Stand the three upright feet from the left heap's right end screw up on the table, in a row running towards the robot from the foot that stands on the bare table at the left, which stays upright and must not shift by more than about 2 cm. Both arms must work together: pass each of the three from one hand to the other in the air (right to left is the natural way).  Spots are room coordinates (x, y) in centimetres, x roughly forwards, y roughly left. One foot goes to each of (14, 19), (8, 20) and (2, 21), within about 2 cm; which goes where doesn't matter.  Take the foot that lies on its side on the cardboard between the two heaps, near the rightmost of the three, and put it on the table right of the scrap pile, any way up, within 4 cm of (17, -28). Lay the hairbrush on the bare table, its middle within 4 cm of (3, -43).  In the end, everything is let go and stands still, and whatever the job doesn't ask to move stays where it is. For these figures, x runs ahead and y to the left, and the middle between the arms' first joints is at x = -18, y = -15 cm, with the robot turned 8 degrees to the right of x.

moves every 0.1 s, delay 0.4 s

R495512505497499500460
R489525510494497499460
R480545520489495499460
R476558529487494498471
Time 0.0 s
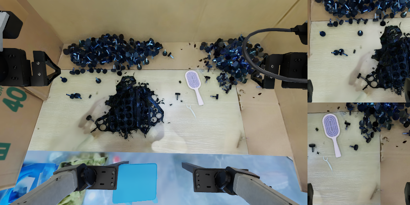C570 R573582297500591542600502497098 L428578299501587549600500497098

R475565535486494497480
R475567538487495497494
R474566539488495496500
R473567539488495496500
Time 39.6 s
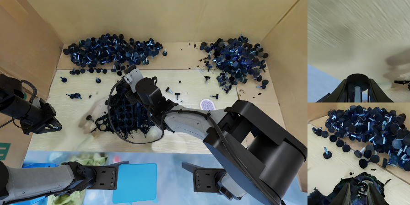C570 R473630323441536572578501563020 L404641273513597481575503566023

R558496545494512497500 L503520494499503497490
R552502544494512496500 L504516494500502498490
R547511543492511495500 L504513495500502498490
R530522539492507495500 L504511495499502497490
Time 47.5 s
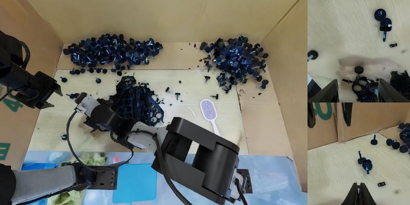C570 R428630293416526547549501587004 L412620296498600501547500588043

R494502506
R501505503500502497497
R502504503500502498497
R501502503
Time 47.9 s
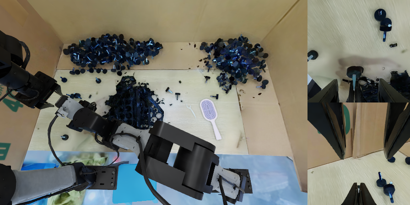C570 R416627292412519544545501589004 L412620296498600501547500588043

R502502503
R501501503
R501500502
hold
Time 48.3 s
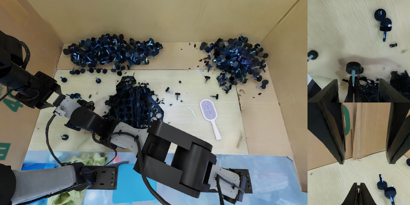C570 R414627292413520544545501589004 L412620296498600501547500588043

hold
R499498501
R499498500
R499498500
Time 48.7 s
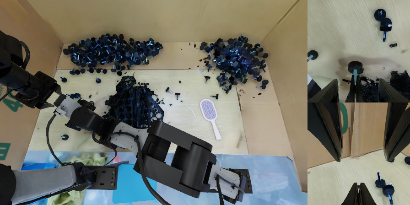C570 R414628293413521546547500588004 L412620296498600501547500588043

hold
hold
L502508498
L504516496
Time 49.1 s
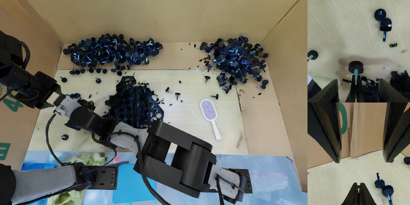C570 R414627293414521546547500588004 L412620296498600501547500588043

L506524493
L507529492
L506526496
L504523499
L503518501
L502516501
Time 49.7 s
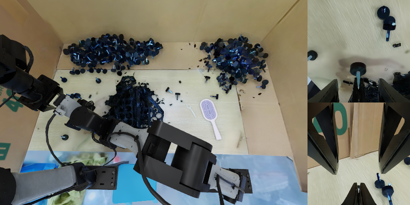C570 R414627293414521546547500588004 L412624294498600501547500588043

L502512501
L502509500
L503507499
L503507497
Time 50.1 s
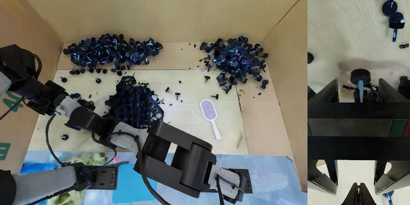C570 R414627293414521546547500588004 L413630293498600500548501588043

L503507496
L503505497
L502503499
hold
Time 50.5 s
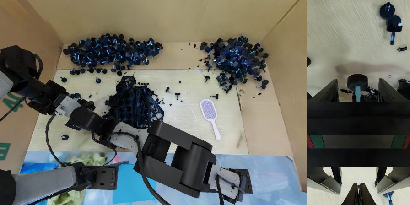C570 R414627293414521546547500588004 L413631294497600502548499588043

hold
hold
hold
hold
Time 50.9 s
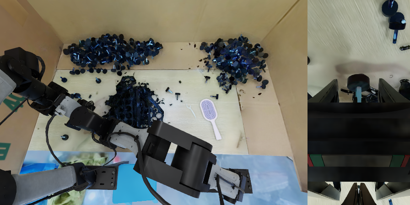C570 R414627293414521546547500588004 L414632294498600501547500588043

L500500499500500500460
L500500499500500500460
L500500499500500500477
L500500499500500500478
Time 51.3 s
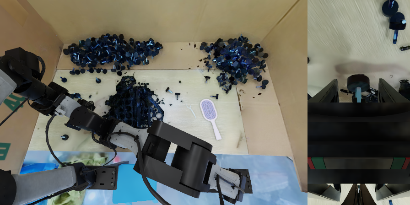C570 R414627293414521546547500588004 L414633294498600501547500588043

L500500499500500500478
hold
R500499500500500500514
R500499500500500500507
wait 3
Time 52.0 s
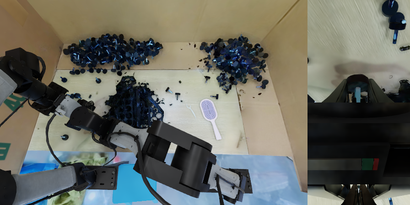C570 R414627293414521546547500588005 L414633294498600502547500588023

hold
R510497495
R520495490
R532494487
R539488487 L498499501
R544476500501500503500 L498499501
R549470511501500504500
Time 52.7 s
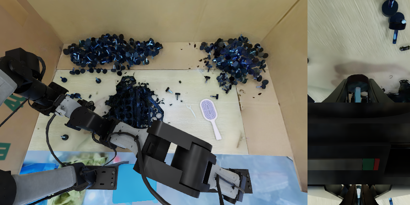C570 R415628293414521546547500588008 L414633294498600502547499588023

R557475528501500502505 L494505495496508497490
R562483538500499501505 L490511490493515493490
R562491540500497499500 L486517484489523489490
R560496538499495498500 L486522483487528485490
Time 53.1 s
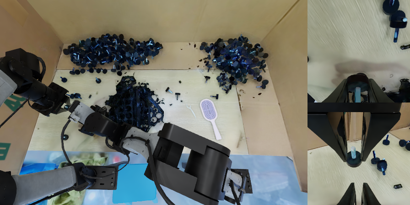C570 R427631290415527545547500588010 L414633293498600501547499588023

R557498534499493497500 L487522483487532484490
R556499531498492497500 L488521483488533483490
R556502530498491496500 L491520486490530484490
R556505529497491495500 L494520488491526486490
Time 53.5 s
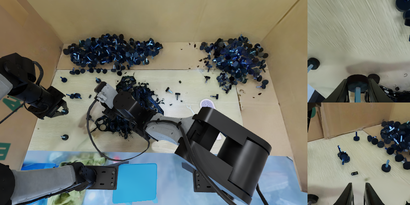C570 R448628306418528550552500586014 L410636289503600494556504582023

R556506528496491495500 L497519493495518490490
R554504529496491495500 L499519496497511493490
R552502531497490496500 L499519498499506496490
R551507531496490495500 L499522498499503497490
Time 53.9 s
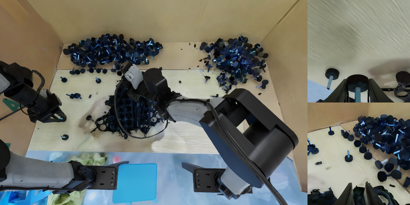C570 R468629323419530550552500585014 L406643284513597479577503564023

R549517529494490494500 L500521497498502497490
R547526526491491494500 L500518498
R525531520490491495500 L500515499
R505533516491492496500 L501514498
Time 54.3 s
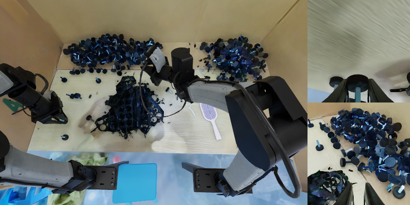C570 R489627339419533549551498586014 L405647283516596475584500554023

R487532507492493498500 L501514497
R477529499493493499500 L502514497
R482519493493495500500 L502512497
R488510493495496500500 L502510497
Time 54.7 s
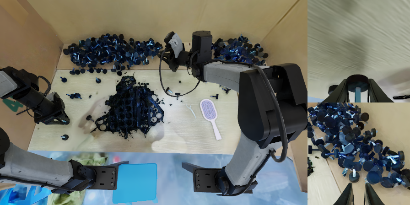C570 R504631354420537548550497587014 L405650283516596475584500554023

R495505493496497500500 L502509497
R498505494496498500500 L502508496498500498490
R498506493496498500500 L502507496
R498507493496498500500 L501503498
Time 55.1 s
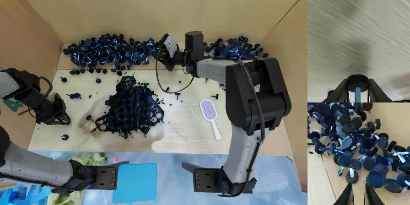C570 R500638357419540543546499589014 L405652283516596475584500553023

R498506493496498500500
R498504494497498501500
R498503496
R498502497
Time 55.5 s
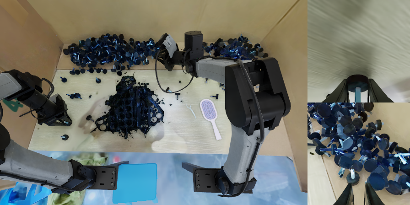C570 R500638357419540542546499589014 L405654282517595474585500553023

R499503498
R499502499
R500502499
hold
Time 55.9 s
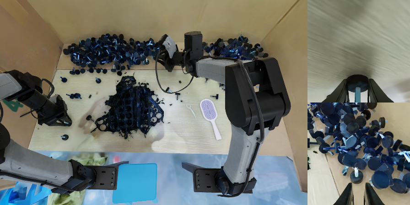C570 R499638356418541540545502589014 L405654282517595473585500553023

hold
hold
R494506502 L500500500500500500515
R488511505 L500500500500500500515
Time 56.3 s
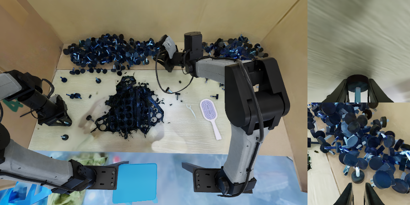C570 R499639355418541540544502590014 L405654282517595473585500553023

R482515507 L500487501500500500513
R480512512 L500474500
R483505516503503500500 L502457504502496502507
R487500518505504500500 L505446505504492504508
R492499517505504500500 L511440512508482509505
R494500516504504500500 L517441518511473512500
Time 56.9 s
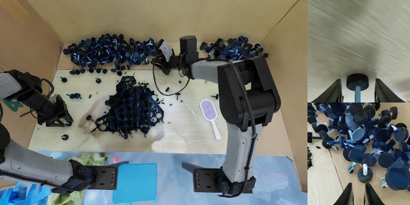C570 R495645354417543536542505591014 L405653282517595473585500553036

R496500515504504500500 L522446522513467513500
R496500514504503500500 L522449525514464513500
R497497513504503500500 L517457522513466512500
R499495512503503500500 L513464519511470510500
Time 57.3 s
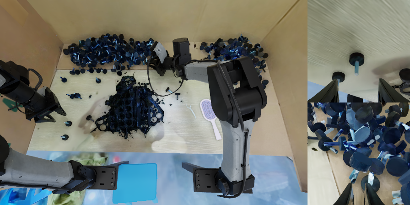C570 R490649356417543536542505591014 L404639286512597481580502560043

R500495510503503500500 L508477510507478507500
R500496509502503500500 L503486503504485505500
R501496509502503500500 L500491500502491504500
R501496509502503500500 L499492499502495503500
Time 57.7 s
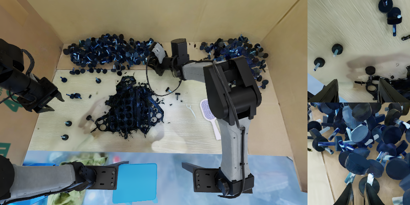C570 R489650357417542537542504591014 L410625294503600497560501580043

R501496507502503500500 L499491500503497503500
R501497506502503500500 L499492501503498503500
R501496506 L499492501503499503500
R501497505502502500500 L500495501
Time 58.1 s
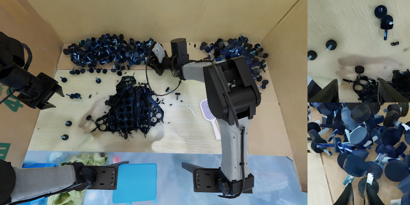C570 R489650357417542537542504591014 L412622296501600499549500587043

R501497505503501500500 L500498501
R501497505503501499500
R501497505
R501497505
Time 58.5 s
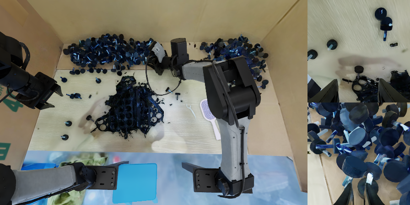C570 R489650358417542537543505590014 L412621296499600501547500589043

R503497504
R505496503
R508496502
R510496502
R509496501
R507496500
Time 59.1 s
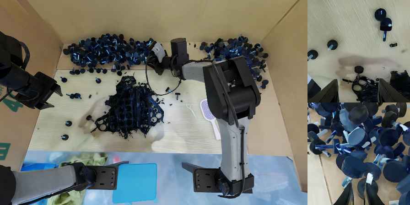C570 R489650358417542537543505590014 L412620296498600501546500589043

R507496500
R507497500
R507497500
R507496500
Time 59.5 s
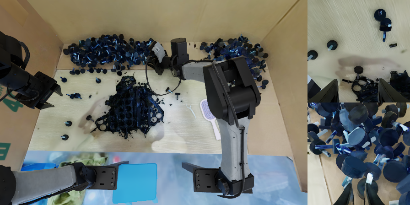C570 R489650358417542537543505590014 L412620296498600502546499589043

R507497500
R506497500
R503497498
R498495495
R496494495
R496494495
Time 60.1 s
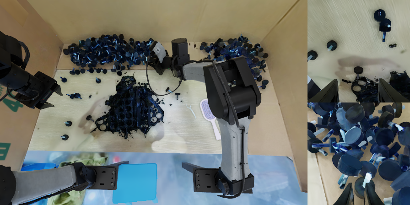C570 R490650359418541540545501589014 L412620296498600502546499589043

R496494496
R497497496
R498499496
R499501497
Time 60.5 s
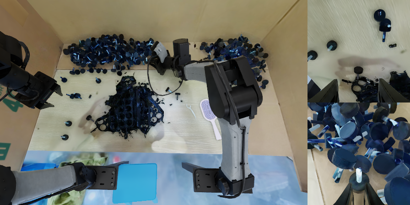C570 R491651359419542541546501589014 L412620296498600502546499589043

R499501498
hold
hold
hold
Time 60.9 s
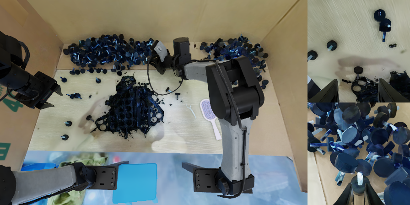C570 R491649359419542540545501589014 L412620296498600502546499589043

hold
R499501501500503500500
R497502501500506500500
R497502502500509500500
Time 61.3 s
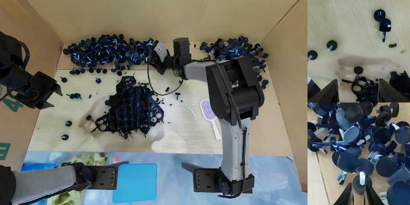C570 R491649358418542539544502590014 L412620296498600502546499589043

R495499505501511501500
R495494508503510501500
R498491509504507501500
R499491509504505501500
R499491509504504501500
R499491508504504501500
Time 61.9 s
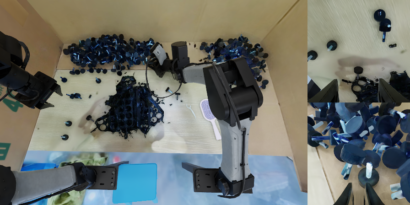C570 R491652357420544541548504588014 L412620296498600502546499589043

R499491508504504501500
R499491508504503500500
R499492507504502500500
R499492507504502500500
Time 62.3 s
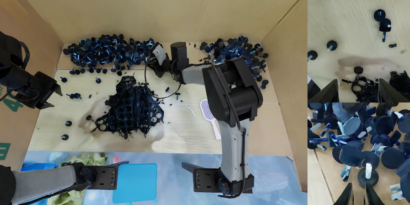C570 R490652357421544544551505586014 L412620296498600502546499589043

R499492507504502500500
R500493505503501500500
R500495502
R501496500501500500500
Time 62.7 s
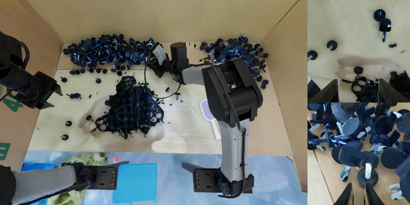C570 R490652357422544545552505585014 L412620296498600502546499589043

R502498497
R502496498
R503498498501500500500
R504499500
R505500500501501500500
R505500501
R505501501
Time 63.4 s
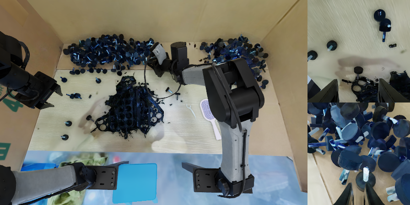C570 R490650358422542547553503585014 L412620296498600502546499589043

R505501502
R505501503
R504501503
R503501504
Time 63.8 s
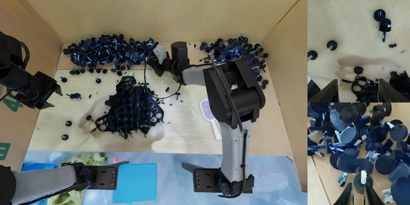C570 R491649358423541549554501584014 L412620296498600502546499589043

R502501504
R501502504
R500504503
R500506502
R499507502497499499500
R499509501497499499500
R500510501496499499500
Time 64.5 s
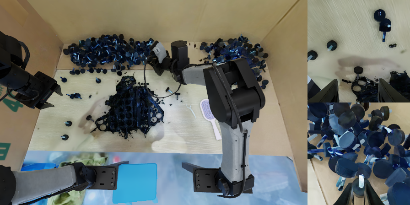C570 R490648359423540549554500584014 L412620296498600502547499589043

R501512500496500499500
R501513499495499499500
R501513499495499499500
R501513499495499499500
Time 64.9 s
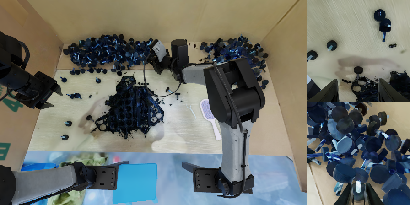C570 R490647360423539550554499584014 L412620296498600502547499589043

R501513498496499499500
R501515497496499499500
R501515496496499499500
R501513496497499499500
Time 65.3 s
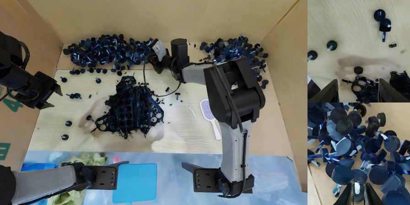C570 R490646361423539550554499584014 L412620296498600502547499589043

R500507498
hold
hold
hold
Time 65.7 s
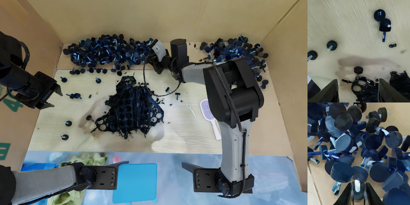C570 R490648360423541549554501584014 L412620296498600502547499589043

hold
hold
hold
R499499501
